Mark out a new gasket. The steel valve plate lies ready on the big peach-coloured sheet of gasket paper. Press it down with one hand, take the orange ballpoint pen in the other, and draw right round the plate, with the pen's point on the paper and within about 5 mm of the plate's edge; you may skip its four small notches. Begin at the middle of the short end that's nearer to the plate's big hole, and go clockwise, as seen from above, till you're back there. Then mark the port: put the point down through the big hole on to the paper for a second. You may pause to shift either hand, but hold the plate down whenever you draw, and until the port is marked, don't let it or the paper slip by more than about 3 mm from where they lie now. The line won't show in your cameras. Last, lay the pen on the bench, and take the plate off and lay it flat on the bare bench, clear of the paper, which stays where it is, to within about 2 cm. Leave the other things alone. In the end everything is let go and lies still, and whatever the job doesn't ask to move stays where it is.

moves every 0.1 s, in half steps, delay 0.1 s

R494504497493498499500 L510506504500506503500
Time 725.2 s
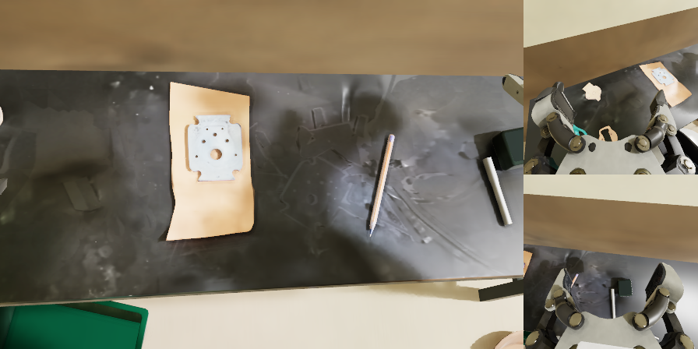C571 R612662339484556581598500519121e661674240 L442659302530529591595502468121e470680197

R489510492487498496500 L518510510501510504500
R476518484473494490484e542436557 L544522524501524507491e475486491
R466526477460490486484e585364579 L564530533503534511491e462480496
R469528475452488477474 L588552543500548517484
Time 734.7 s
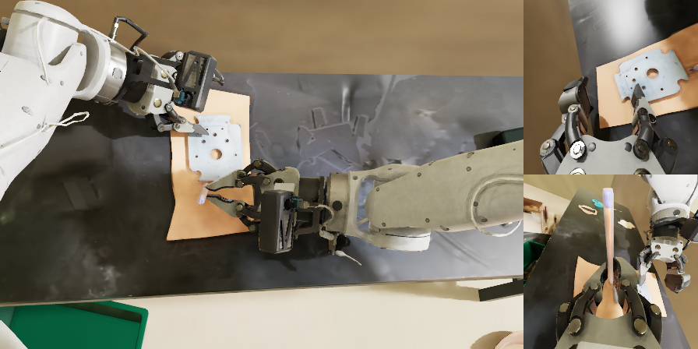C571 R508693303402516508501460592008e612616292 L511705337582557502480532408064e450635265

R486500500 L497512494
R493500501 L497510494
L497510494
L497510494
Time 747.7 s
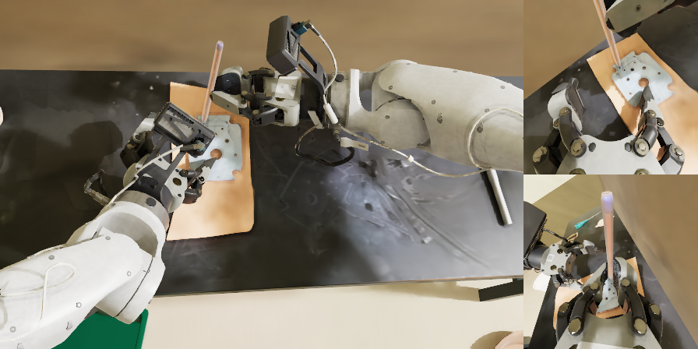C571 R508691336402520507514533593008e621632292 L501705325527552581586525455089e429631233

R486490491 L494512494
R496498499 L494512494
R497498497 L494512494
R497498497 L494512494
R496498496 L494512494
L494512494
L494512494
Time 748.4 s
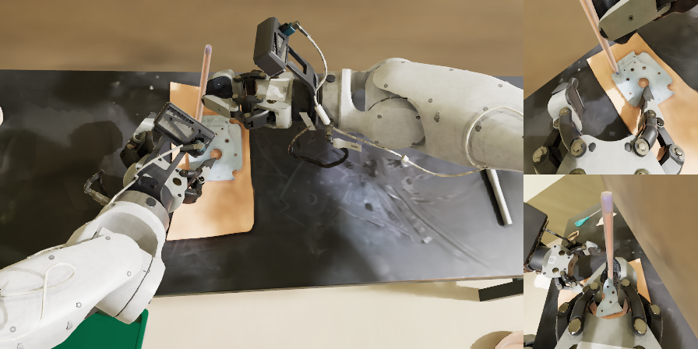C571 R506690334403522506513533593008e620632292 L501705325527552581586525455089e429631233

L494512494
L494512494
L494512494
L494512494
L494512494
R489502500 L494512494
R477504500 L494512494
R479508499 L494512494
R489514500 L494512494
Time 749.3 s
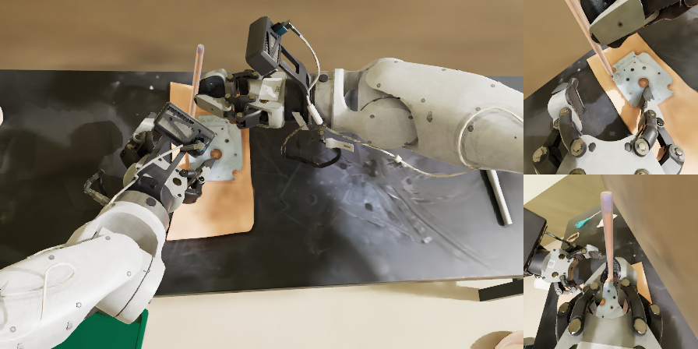C571 R503690334402521506513533593008e618632292 L501705325527552581586525455089e429631233

R496514501 L494512494
R499512501 L494512494
R500510500 L494512494
R503510500 L494512494
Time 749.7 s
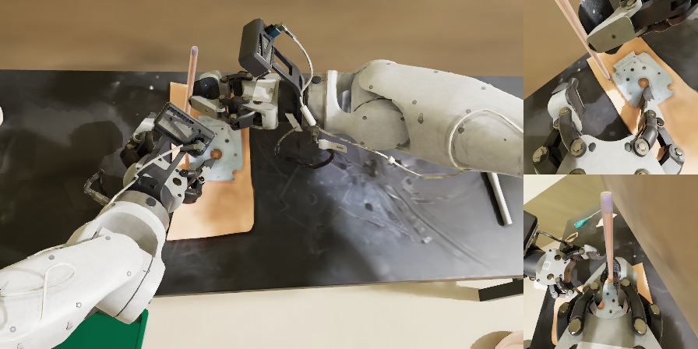C571 R502692335402521506513534593008e616634292 L501705325527552581586525455089e429631233

R503508503 L494512494
R503506508 L494512494
R503504511 L494512494
R503504511 L494512494
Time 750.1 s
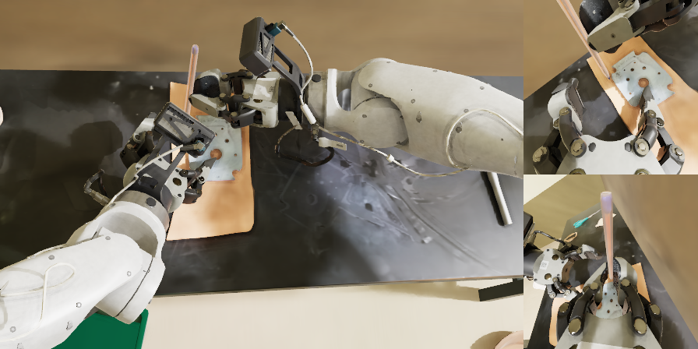C571 R502692336402521506513533593008e616635291 L501705325527552581586525455089e429631233

R504504510 L494512494
R507504510 L494512494
R508504511 L494512494
R510504513 L494512494
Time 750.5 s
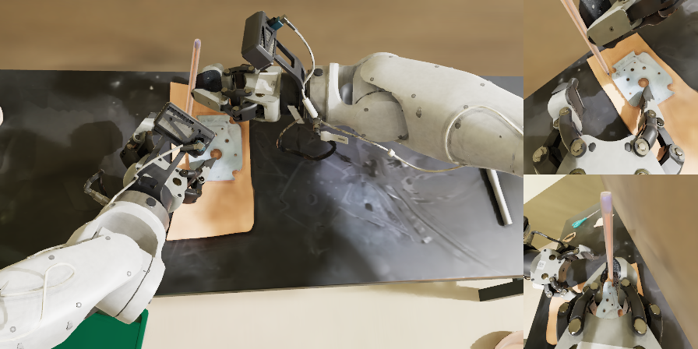C571 R503692338402521506513533593008e615635291 L501705325527552581586525455089e429631233

R510504516 L494512494
R510504516 L494512494
R510504513 L494512494
R510504510 L494512494
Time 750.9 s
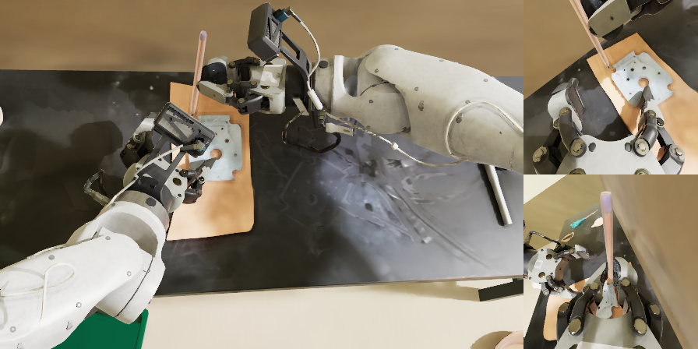C571 R504692341402521506513533593008e615636291 L501705325527552581586525455089e429631233

R510504507 L494512494
R511504506 L494512494
R514504503e516508499 L494512494
R520506503e521508499 L494512494
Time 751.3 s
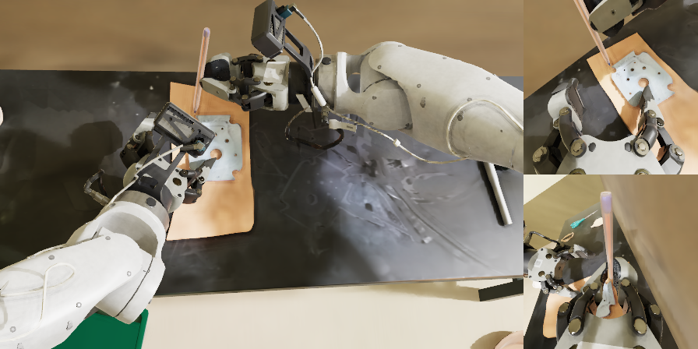C571 R505692342402521506513533593008e615636291 L501705325527552581586525455089e429631233

R521504504 L494512494
R521504504 L494512494
R523502503 L494512494
R524502504 L494512494
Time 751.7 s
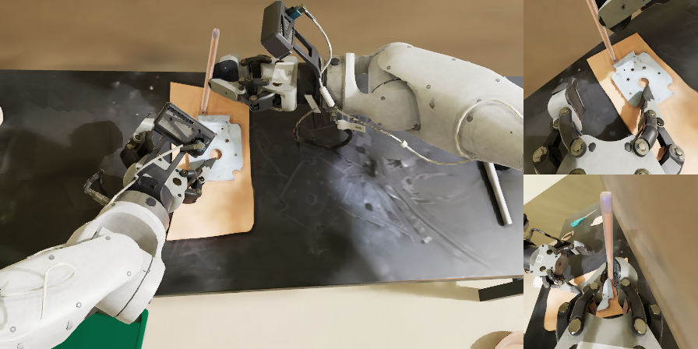C571 R508693342402521506513534593008e618637291 L501705325527552581586525455089e429631233

R525502506 L494512494
R524502504 L494512494
R524502504 L494512494
R523502506 L494512494
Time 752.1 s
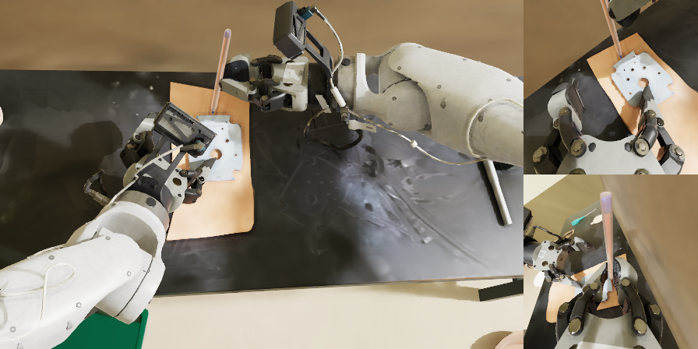C571 R512693342402521506513534593008e621636291 L501705325527552581586525455089e429631233

R521502504 L494512494
R521502504 L494512494
R520502503 L494512494
R518502504e518506496 L494512494
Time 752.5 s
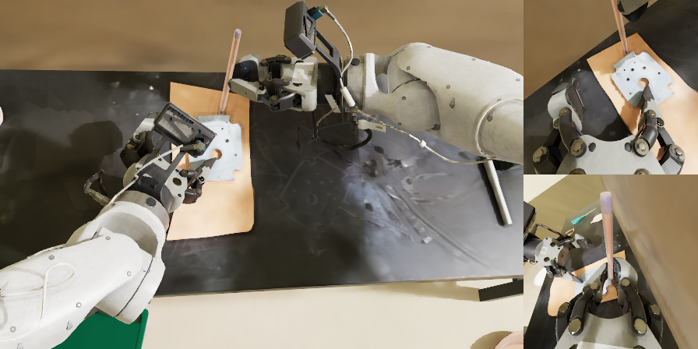C571 R515693342402521506513534593008e623636291 L501705325527552581586525455089e429631233

R513502504e514508497 L494512494
R508502503 L494512494
R506504500 L494512494
R504504501 L494512494
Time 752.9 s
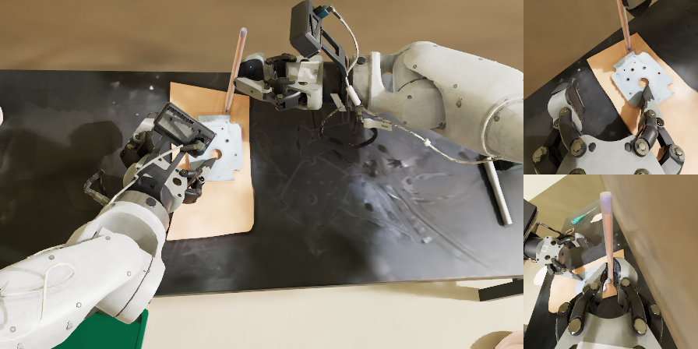C571 R517692342402521506513534593008e625637291 L501705325527552581586525455089e429631233

R504504501 L494512494
R504504501 L494512494
R504502501 L494512494
L494512494
L494512494
L494512494
L494512494
L494512494
L494512494
R504502499 L494512494
R508502500 L494512494
R511500497 L494512494
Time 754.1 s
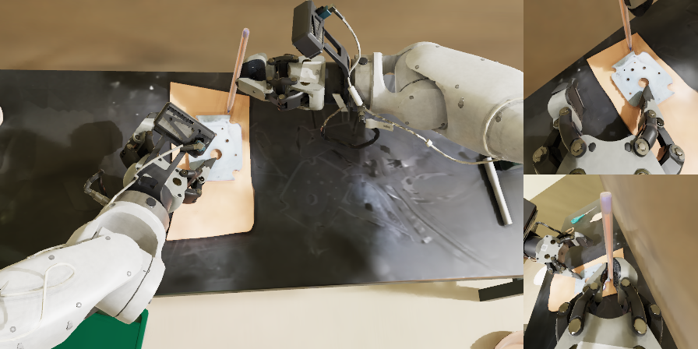C571 R518693343402521506513534593008e626637291 L501705325527552581586525455089e429631233

R511500497 L494512494
R511502492 L494512494
R511502489 L494512494
R513502487 L494512494
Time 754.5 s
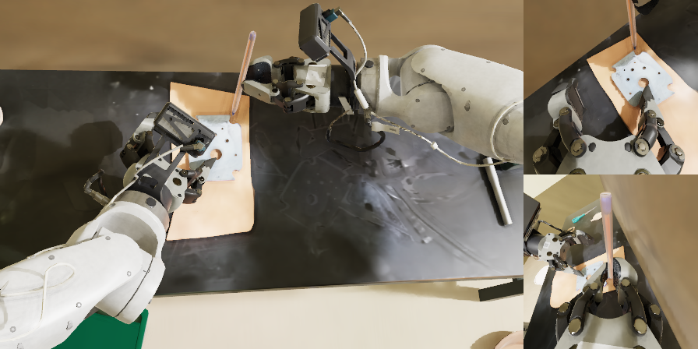C571 R520693341402521506513534593008e628636290 L501705325527552581586525455089e429631233

R513502487 L494512494
R510502490 L494512494
R508502492 L494512494
R508502492 L494512494
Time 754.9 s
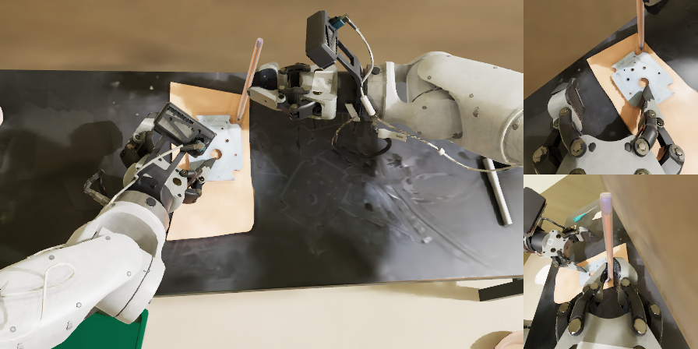C571 R521693340402521506513534593008e631635290 L501705325527552581586525455089e429631233

R507502490 L494512494
R506502489 L494512494
R506502489 L494512494
R504502487 L494512494
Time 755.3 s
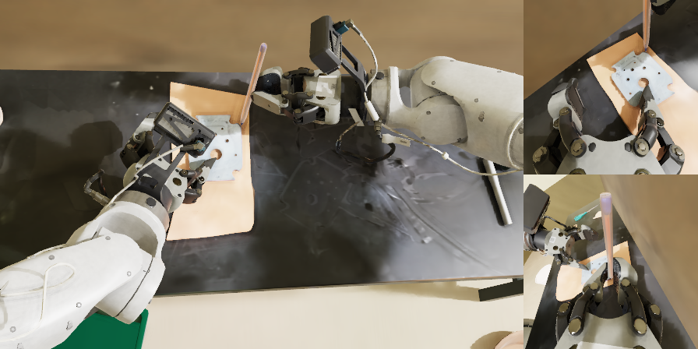C571 R523693338402521506513534593008e633635290 L501705325527552581586525455089e429631233

R501500487 L494512494
R500494492 L494512494
R501488496e514500497 L494512494
R500482500e514498497 L496500499
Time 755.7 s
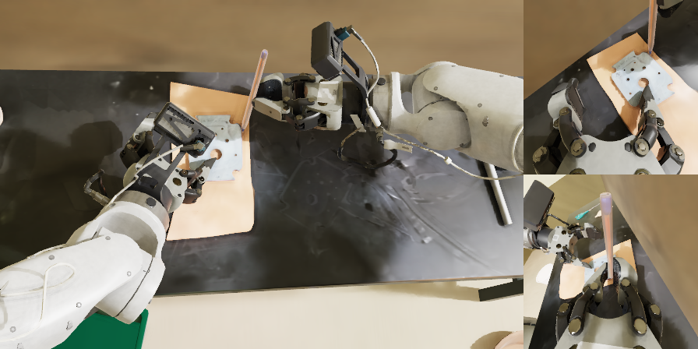C571 R523692336403522505513534593008e635634290 L501705325527552581586525455089e429631233

R497478500501500501493 L500490503
R493484490513498499493 L501482504497502500500
R490484487524498496493 L501474507
R489486477528496494493 L506478517501520501500
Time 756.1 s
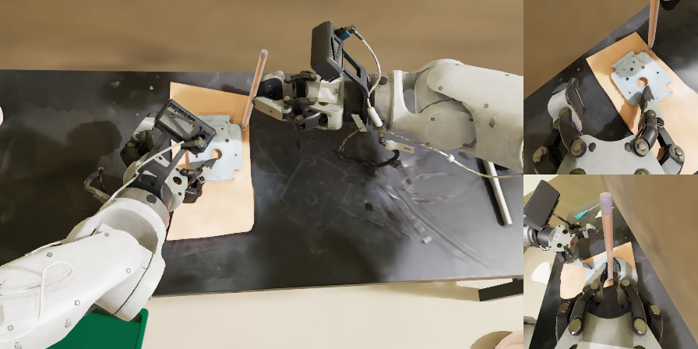C571 R523690335403523506513527595008e637633289 L501704325527555579585524454089e429630233

R489488472533494493493 L514488523501538504500
R487492470535494493493 L507490538504550504492
R487494470535494493493 L513490541504560504492
R484496467533492493493e507496499 L511490545506568508489
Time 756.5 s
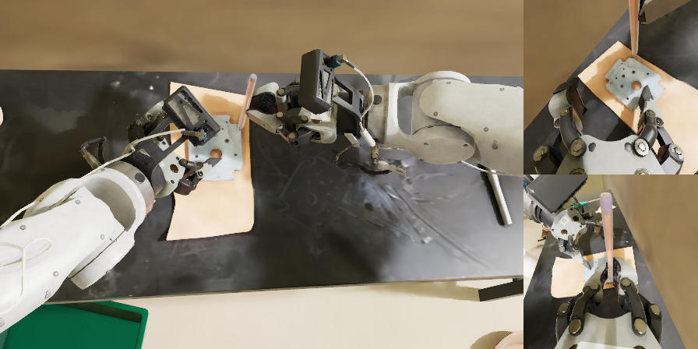C571 R520689330404526509510503599008e638629289 L505703327550556566566524429085e429628234

R482498467533492493493e504498499 L517488545507574507493
R477498466534496494493 L516490544506574506490e540530579
R473504459535494493493 L516496538506572506493e556534593
R473504459530492493493 L516502533506562503492
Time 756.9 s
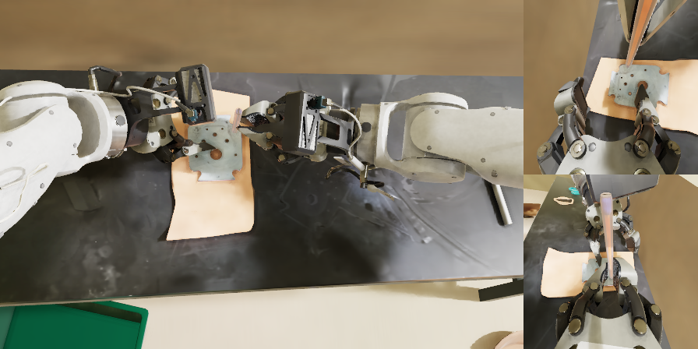C571 R517689324405529513507477597008e639628289 L509703333576558531517528406073e435631247

R476504465524494493493 L513506524506556503495
R483502477516496496493 L507504518504540504495
R489502483510496499493 L504504516503526503500
R493500493506498500493 L501500510501512501500
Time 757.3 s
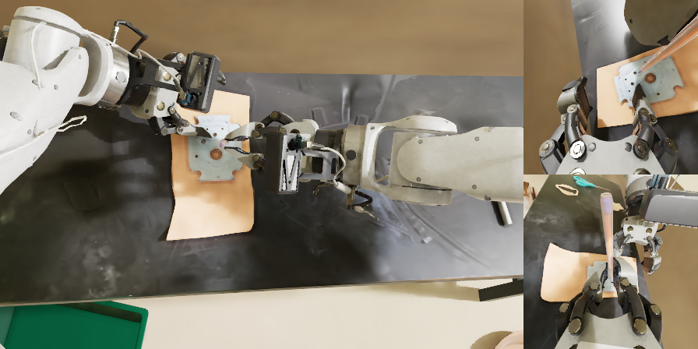C571 R514690319406530514503463593008e637627290 L512704336581558505484531406066e447633262

R496500493 L500500506
R497498497
R497498497
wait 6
R514498511 L500504500
R528498520 L499506499
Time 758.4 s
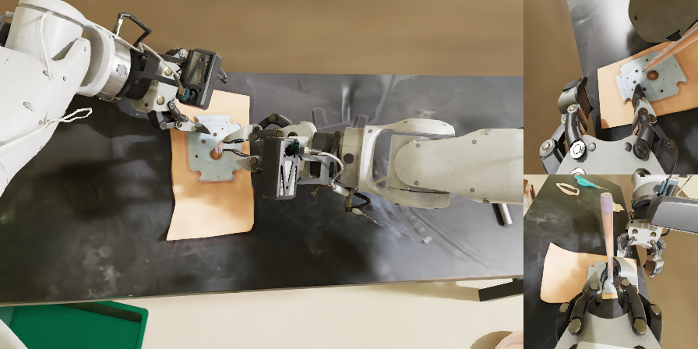C571 R513690318406530514501461592008e636627290 L512704337581559501479531407065e450633266

R541502535 L499510496
R545506540 L497512494
R530510530 L496514493
R514514517 L494512494e504492507
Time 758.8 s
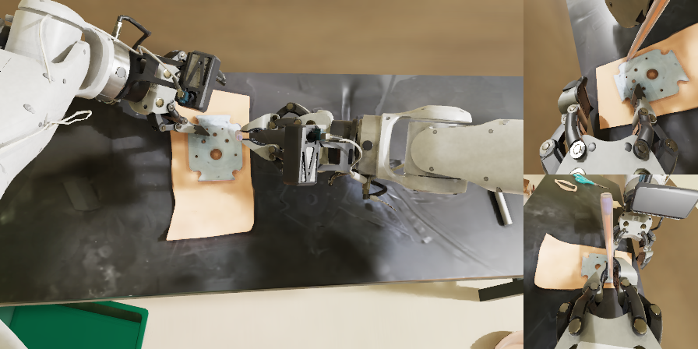C571 R519690323406530514501461592008e639626290 L512705336581558502479532408065e450634266

R503514506 L496512496e504490507
R501516501 L496512496
R500512497 L496510496
R500510497 L496510496
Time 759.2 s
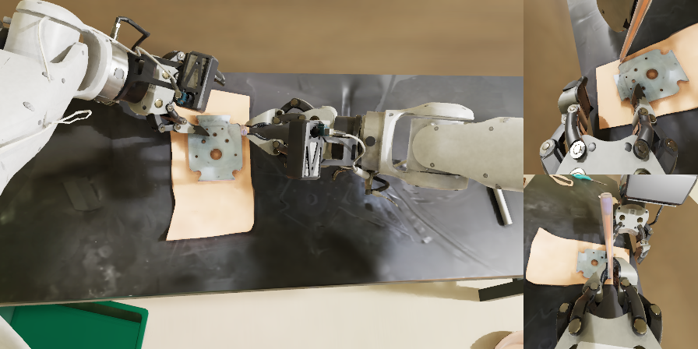C571 R520692324406530515502461592008e639627289 L512705336582558502479532408065e450632266

R500506492 L496510496
R501504484 L496510496
R503504480 L497510497
R504504482 L497510497e504490507
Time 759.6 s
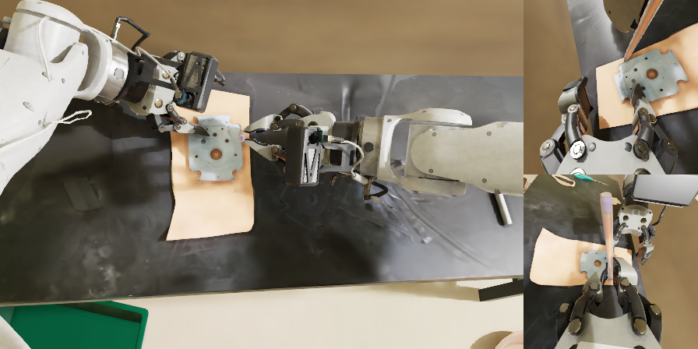C571 R520693322406530514502461592008e639627289 L512705336582558502479532408065e450632266

R504502484 L496510496e506488508
R504502484 L496510496
R504502484e514508494 L496510496
R504502484e516510493 L496510496
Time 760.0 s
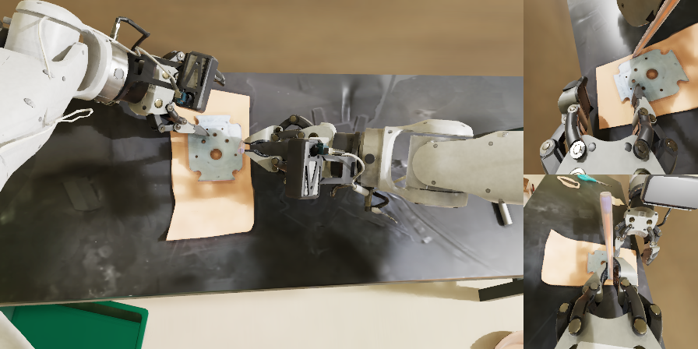C571 R520693318406530514501461592008e641627289 L512705336582557502480532408065e451631267

R504500484 L496510496
R504500484 L497510497
R504502484 L497510497
R504502484 L496510496
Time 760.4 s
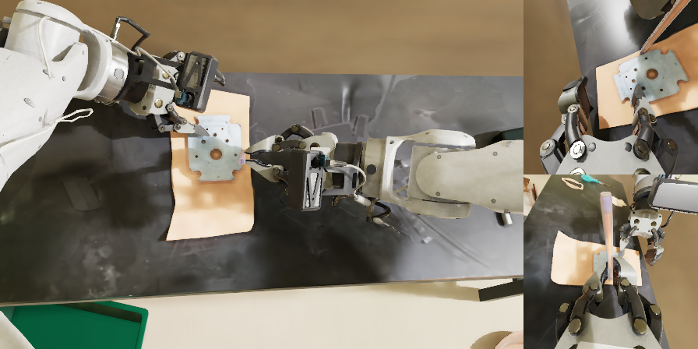C571 R521693315406530514501461592008e642628288 L512705336582558502479532408065e451630267

R504504484 L496510496
R504502484 L496510496e504490507
R504502484 L497510497e506490508
R504504484 L496510496
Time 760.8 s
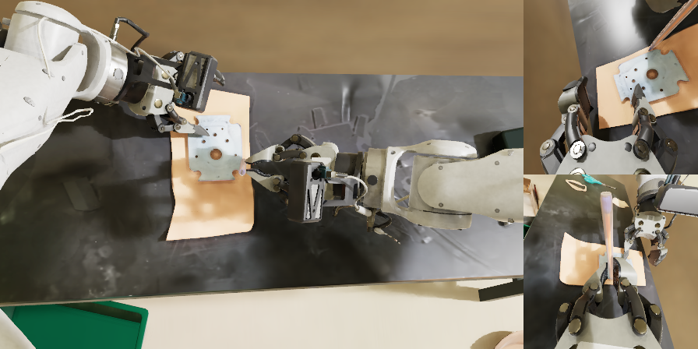C571 R521693312406530514501461592008e643628288 L511705336582557502480532407065e451630268

R503502489 L496510496
R501502490 L496510496
R500502489 L497510497
R499502490 L497510497
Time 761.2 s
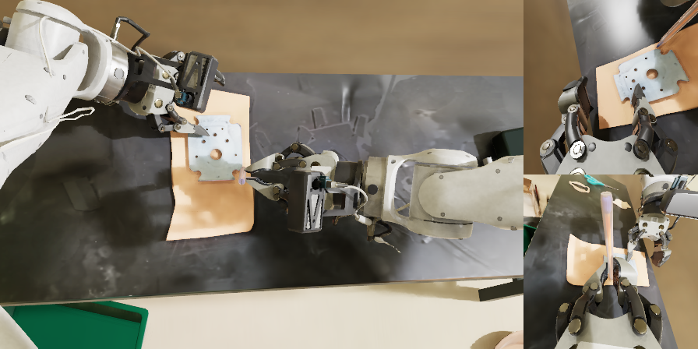C571 R520693309406530514501461592008e644628288 L512705336582558502479532408065e451629268

R497502492 L496510496
R496504490 L496510496
R494504486 L496510496
R493504482 L497510497e506492506
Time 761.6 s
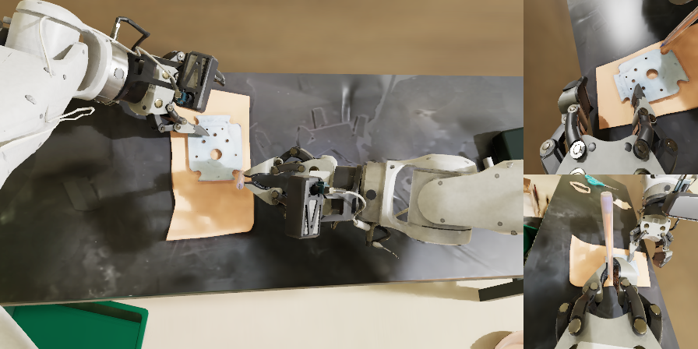C571 R520693307406530515502461592008e644628288 L512705336582558502479532408065e451629268

R493502482 L497510497e506492506
R492502483 L496510496
R492504486 L496510496
R490504490 L496510496
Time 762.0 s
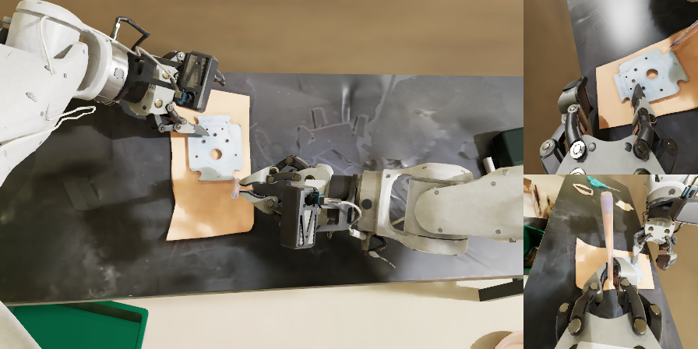C571 R518693305406530515502461592008e643629288 L512705336582558502480532407065e452628269

R489502494 L497510497
R487500496e497514500 L497510497
R484500499e494514500 L496510496
R483502500 L496510496
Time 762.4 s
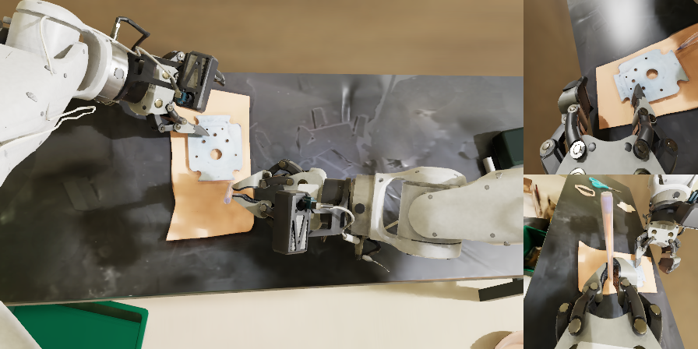C571 R516693303406530514501461592008e642630288 L512705336582558502479532407065e452628269

R483502500 L496510496
R482502499 L496510496
R482500499 L497510497
R483500500 L497510497e506492506
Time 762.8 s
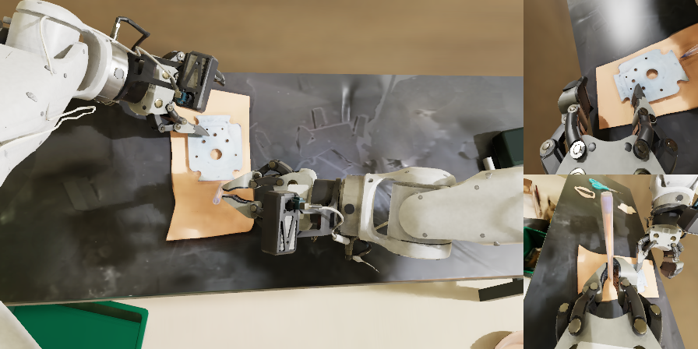C571 R513693303406530514501461592008e640631289 L512705336582558502479532408065e452628269

R486500500 L496510496e506492506
R487502499 L496510496
R492502500 L496510496
L496510496
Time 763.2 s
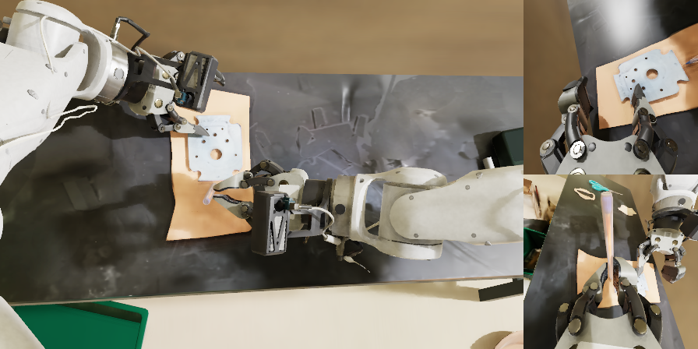C571 R511693303406530514501461592008e637632289 L512705336582557502480532408065e452626269

L496510496
L496510496
L496510496
L496510496
L496510496
L497510497
L497510497
L496510496
L496510496
L496510496
L497510497
R500494500 L497510497
R500486500 L496510496
R500482506 L496510496
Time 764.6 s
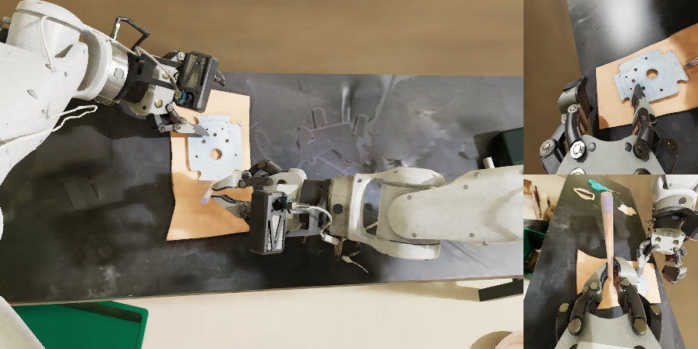C571 R510693303406530514502461592008e637632289 L512705336582557502480532408065e452626269

R503480517 L496510496
R506488540 L496510496
R507492558 L496510496
R504496555 L497510497
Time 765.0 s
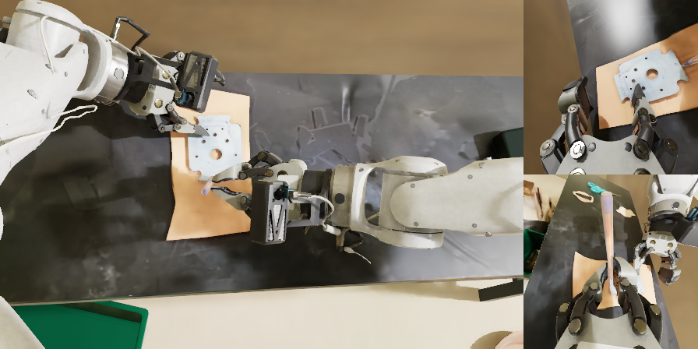C571 R510691307406530513501462592008e637630290 L512705336582557502480532408065e452626269

R501500541 L497510497
R499506521 L496510496
R499510510 L496510496
R500512500 L496510496
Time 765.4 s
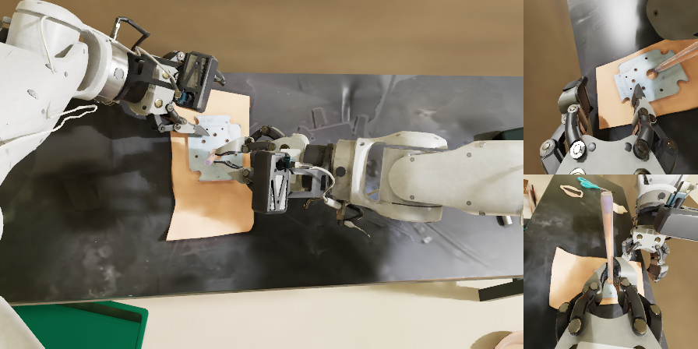C571 R511691314406530515502461592008e636630290 L512705336582557502480532408065e452626269

R501510499 L496510496
R501510499 L497510497
R500510497 L497510497
R501508499 L496510496
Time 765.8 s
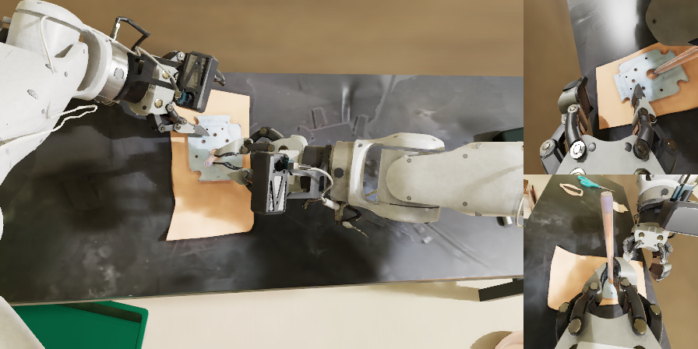C571 R510693314406530515502461592008e636631290 L512705336582557502480532408065e452626269

L496510496
L496510496
L496510496
L496510496
L497510497
L497510497
L496510496
L496510496
L496510496
L496510496
L497510497
L497510497
L496510496
L496510496
L496510496
L496510496
L497510497
L496510496
L496510496
L496510496
L496510496
L497510497
L497510497
L496510496
L496510496
R500490500 L496510496
R500482500 L496510496
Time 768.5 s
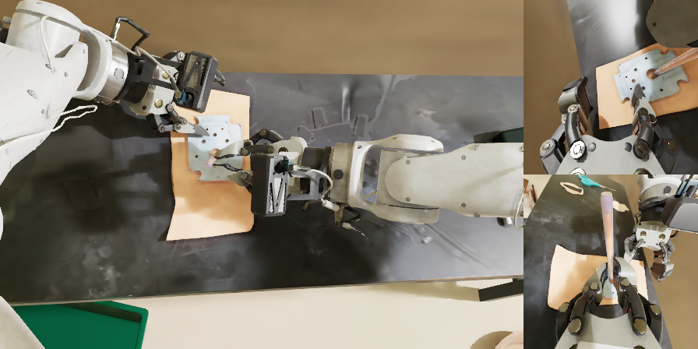C571 R510694314406530514502461592008e636632290 L512705336582557502480532408065e452626269

R506474500 L499502499
R514468503 L500496500500500500500
R541466504496504487493 L500482500500498500500
R565466503490510473493 L499468499499496499500
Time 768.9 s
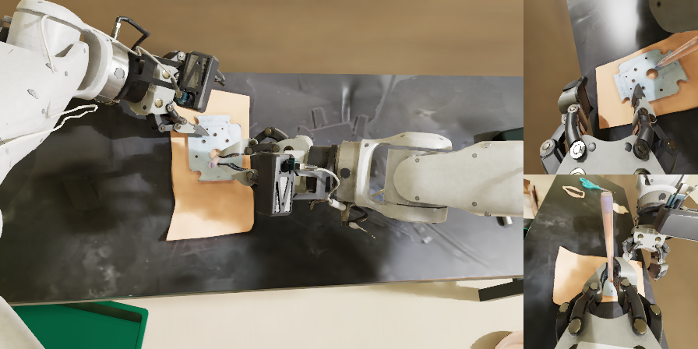C571 R512690313406530514501461592008e638630290 L511705336581558502479532408065e452626269

R586472504486516458493 L503468497493476501500
R599484503483518446493 L506480494486456503500
R602484503483518443493e541436476 L509488483480446503500
R600484502483518443493e527446479 L509492480479440504500
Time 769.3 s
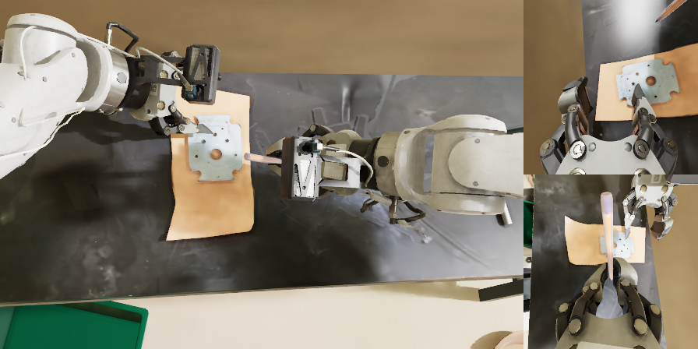C571 R531689313425564518501474597008e647614286 L511702336577562516501524403065e443622261

R598484502482520445493 L510492479477438506508
R596486503482520445493 L511492477476440504508
R591496503483518443493 L511492477477440503510
R585506503482518442493 L510494479477438506506
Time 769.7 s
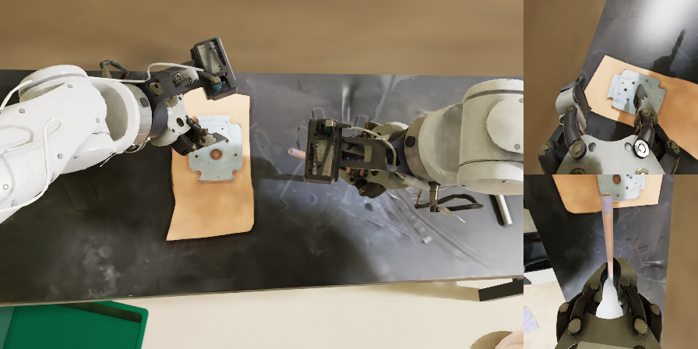C571 R553689312461591514508488599008e648604284 L511702333560570538545510411072e436619251

R572534501480518441493e435496525 L511494477477440506508
R559556503482518442493e415518534 L514492477479440504506e501516501
R540574494480518449493 L511496480477440506508e508522514
R534578494482516450493 L517498477476440504505
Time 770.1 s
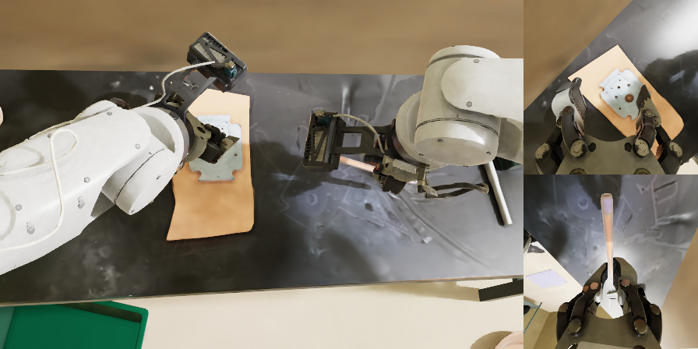C571 R569697313504600503519497598008e636602288 L510702330534580549581501442081e435620250

R521564496486510466493 L518498479477440506508
R510548496492504480493 L517500480479442504506
R503530497496502490493e460500503 L516514487482450504508
R499520496e470488499 L511526494483456503505
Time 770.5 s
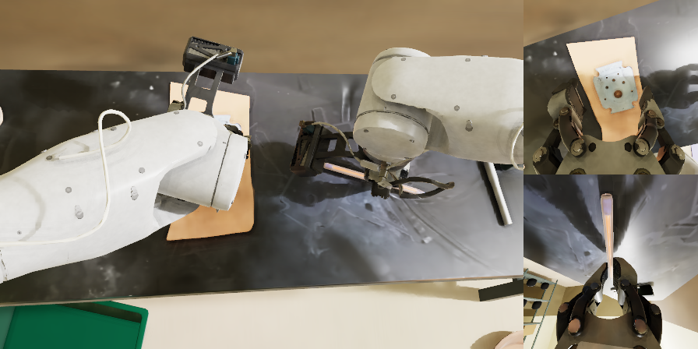C571 R574709312525597493526500597008e622608292 L511703326508589545599500483090e441621258

R500504503 L508526497487468501500
L499516504494480506500e549420552
L492504508500490506500
Re492488497 L494498508
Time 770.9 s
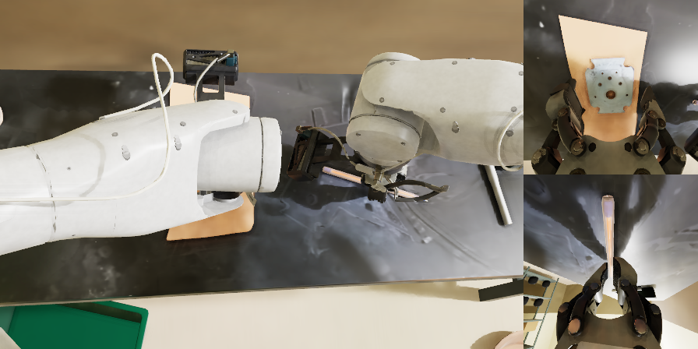C571 R573710311526596492526501597008e619607292 L512708325499593538600500504093e449615268

Re492488497 L499498504
R499500504
hold
hold
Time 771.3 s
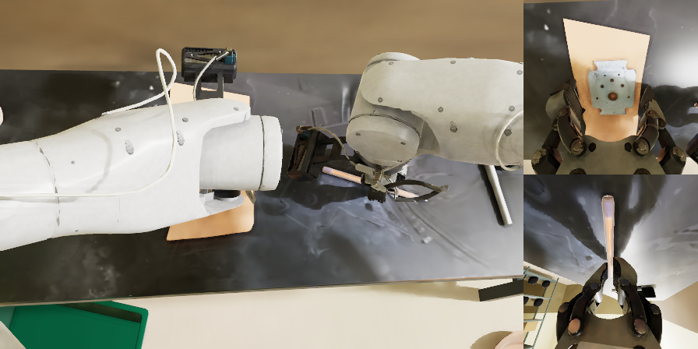C571 R573710311526596492526501597007e618606291 L512708326498592538600500505093e450613269

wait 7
R499500504501500501519 L500510500
R499500504501500501519 L499520501
R500500503501500501515 L501518499499500501495
Re489484497 L500512497499502501495e513486510
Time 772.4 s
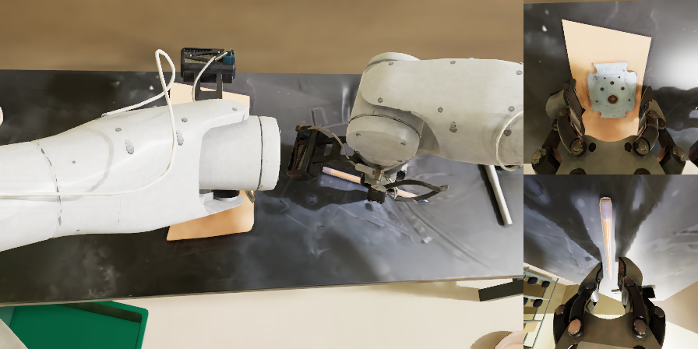C571 R573710312526596493525500597024e618605291 L512709326498592539600500505093e451614269

R500496500e487480496 L501506499500502500495e513476510
R499490501 L496500501
R499494499 L497500500500500503473
L499502499501500501474
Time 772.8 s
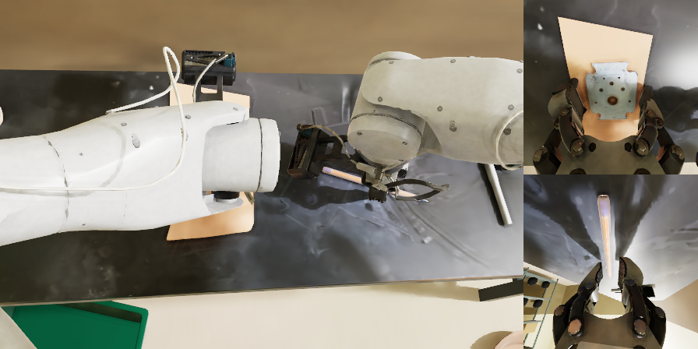C571 R574710312526596493526500597025e617603291 L512710326498592538600501504084e452612270

L501502499500500500483
L499502499500500500487
L499502499500500500487
L500502497500500500487
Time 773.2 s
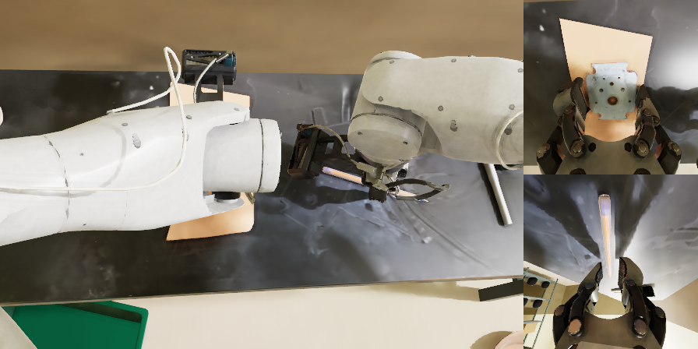C571 R573709312525596493526500597025e617603291 L512710326498592539600501504076e452612270

R499478499500500500515 L500498497
R499456499500500500515 L499492499
R497430503500500500540 L500482500e510464504
R499418504500500500540 L499472501e513454504
